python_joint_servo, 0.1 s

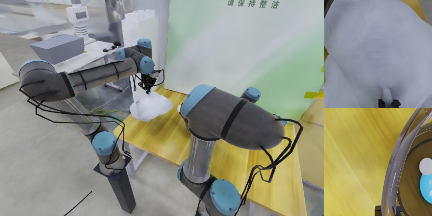R joints 71 -92 123 -124 -78 15, 468 -266 144, 11 17 -98, 54 82 21, 15. L joints 64 -106 107 -91 -90 -92, 396 259 313, 0 0 -100, -91 40 0, 9. Camera -330 -189 886, 69 33 -64, 43 -90 -1
right.servo_j([1.245, -1.611, 2.155, -2.165, -1.366, 0.263])
right.gripper.move(0.015)
left.servo_j([1.111, -1.848, 1.868, -1.592, -1.569, -1.610])
left.gripper.move(0.009)

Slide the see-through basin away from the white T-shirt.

right.servo_j([1.193, -1.619, 2.160, -2.163, -1.365, 0.224])
right.gripper.move(0.000)
left.servo_j([1.107, -1.852, 1.933, -1.654, -1.569, -1.614])
left.gripper.move(0.000)
